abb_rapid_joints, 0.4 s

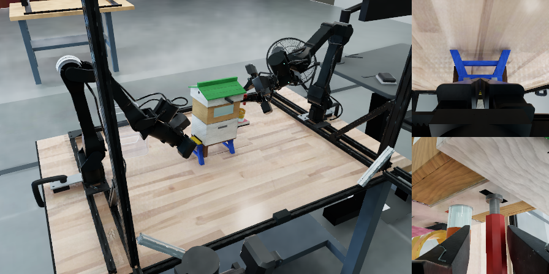R joints 12 77 45 -6 37 -30, 27 -94 201, 46 75 -48, 70 3 71, 23. L joints 0 86 23 24 -5 -4, 12 116 64, 8 -77 -64, 99 10 0, 0. Camera -937 524 731, 76 -38 -52, -44 -90 0
T_ROB_R: MoveAbsJ [12.1,76.6,44.7,-6.3,37.0,-29.7], vmax, fine, tool0;
T_ROB_R: g_MoveTo 23.5;
T_ROB_L: MoveAbsJ [-0.3,86.4,22.7,23.9,-4.8,-4.2], vmax, fine, tool0;
T_ROB_L: g_MoveTo 0.0;

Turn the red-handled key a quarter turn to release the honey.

T_ROB_R: MoveAbsJ [14.9,70.4,43.0,-12.6,39.0,-26.2], vmax, fine, tool0;
T_ROB_R: g_MoveTo 23.9;
T_ROB_L: MoveAbsJ [-0.8,77.2,20.4,16.8,-5.1,-4.4], vmax, fine, tool0;
T_ROB_L: g_MoveTo 24.4;
